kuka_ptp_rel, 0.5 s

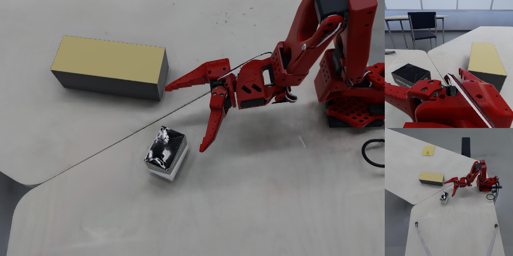R joints -5 15 66 -72 92, 263 28 71, 98 8 -16, 8 -100 0, 96. Camera 212 262 527, 5 -38 -92, -100 0 -5

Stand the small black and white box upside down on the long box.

PTP_REL {A1 -0.82, A2 -0.97, A3 -0.93, A4 2.10, A5 0.04}
GRIP(96.3)
